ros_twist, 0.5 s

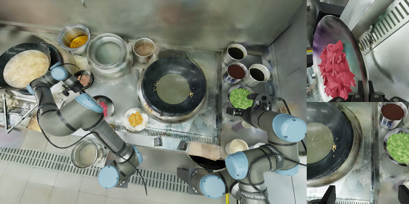R 370 -344 483, 48 0 -88, -1 -100 0, 88. L 462 523 151, -47 -56 -68, 43 52 -73, 8. Camera 109 45 1207, 34 3 -94, 8 -100 0

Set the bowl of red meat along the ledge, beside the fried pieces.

right_twist: {linear: {x: 0.000, y: 0.000, z: 0.000}, angular: {x: 0.00, y: 0.00, z: 0.00}}
right_gripper: {position: 0.088}
left_twist: {linear: {x: -0.031, y: -0.070, z: -0.158}, angular: {x: 0.00, y: 0.00, z: 0.97}}
left_gripper: {position: 0.000}
